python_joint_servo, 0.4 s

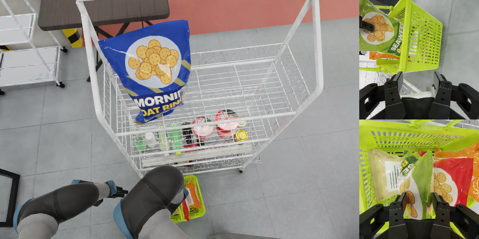R joints -140 21 73 -172 -106 39, 280 72 269, 3 -34 -94, 4 -94 34, 42. L joints -165 42 35 -131 -138 209, 379 301 202, -20 -82 -54, -15 57 -81, 50. Camera 152 1 1651, 42 -7 -91, -15 -99 1
right.servo_j([-2.448, 0.364, 1.278, -3.011, -1.853, 0.676])
right.gripper.move(0.042)
left.servo_j([-2.881, 0.740, 0.618, -2.288, -2.408, 3.652])
left.gripper.move(0.050)

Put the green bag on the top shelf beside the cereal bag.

right.servo_j([-2.451, 0.331, 1.319, -3.057, -1.821, 0.667])
right.gripper.move(0.043)
left.servo_j([-2.878, 0.750, 0.607, -2.274, -2.413, 3.660])
